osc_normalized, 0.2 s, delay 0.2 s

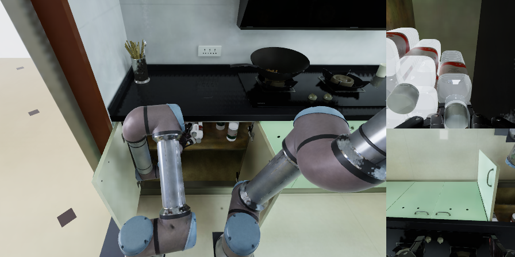R 146 -548 397, 49 -11 -87, 5 99 -10, 88. L 629 -7 -174, 91 -42 5, -5 0 100, 31. Camera -255 -2 583, 75 -2 -66, -2 -100 1

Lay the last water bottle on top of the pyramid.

[0.000, 0.000, 0.000, 0.000, 0.000, 0.000, -1.00, 0.003, -0.001, -0.002, 0.000, 0.000, 0.000, 0.89]
